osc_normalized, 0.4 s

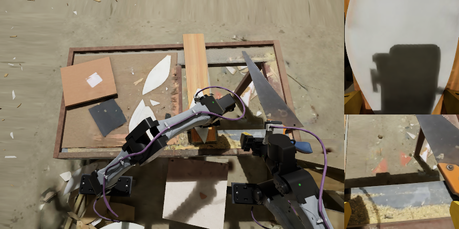R 210 -276 139, 71 0 -70, 0 -100 0, 93. L 284 -74 22, 12 2 -99, 19 -98 0, 78. Camera 32 38 898, 30 2 -95, 6 -100 0

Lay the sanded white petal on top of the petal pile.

[0.000, 0.000, 0.000, 0.000, 0.000, 0.000, -1.00, -0.070, 0.187, 0.290, 0.008, 0.010, -0.013, -0.55]
